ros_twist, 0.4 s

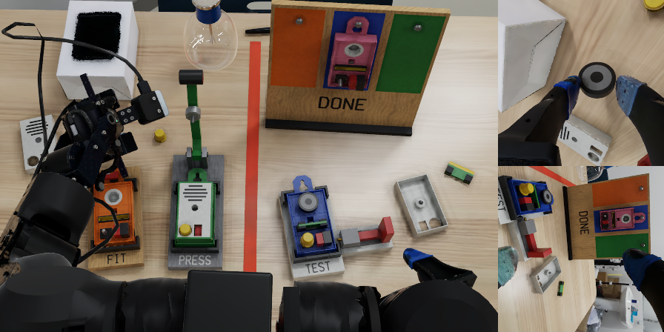R 129 -192 186, 82 46 -34, 42 -10 90, 91. L 417 223 51, 49 5 -87, -79 -39 -47, 32. Camera -99 -8 1012, 42 1 -91, 2 -100 0

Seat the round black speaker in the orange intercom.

right_twist: {linear: {x: 0.000, y: 0.000, z: 0.000}, angular: {x: 0.00, y: 0.00, z: 0.00}}
right_gripper: {position: 0.091}
left_twist: {linear: {x: -0.140, y: -0.011, z: 0.066}, angular: {x: -0.61, y: -0.47, z: 0.61}}
left_gripper: {position: 0.000}
